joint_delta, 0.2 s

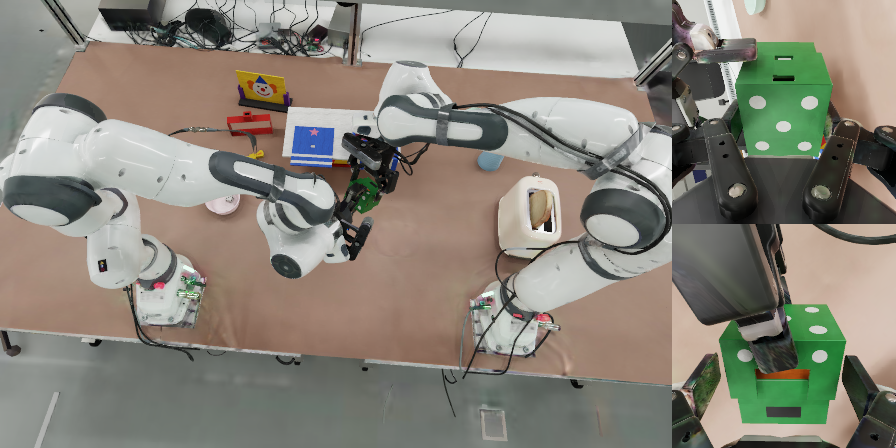R joints 33 -3 20 -123 29 112 -95, 212 -58 284, -40 19 -90, 66 74 -14, 85. L joints -73 -1 -13 -136 89 134 -35, 192 -42 280, 76 -42 -50, -44 24 -86, 60. Camera -292 -4 1190, 40 2 -92, 8 -100 2

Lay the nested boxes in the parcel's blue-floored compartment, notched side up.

R501490501482507518497500 L500500500500499500500460
